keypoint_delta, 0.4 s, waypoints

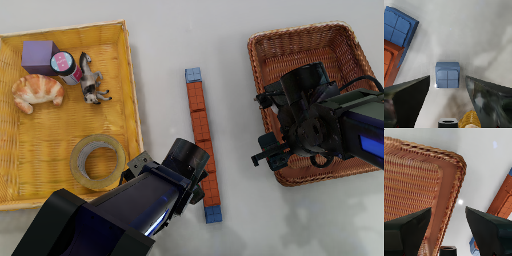R 173 679 148, -3 99 10, -92 1 -39, 47. L -41 773 50, -1 100 -1, -80 -1 -60, 46. Camera 802, 0 97 26, 100 0 0

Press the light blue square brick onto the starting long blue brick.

R494498497497500499506501503 L471452496467500484531500523
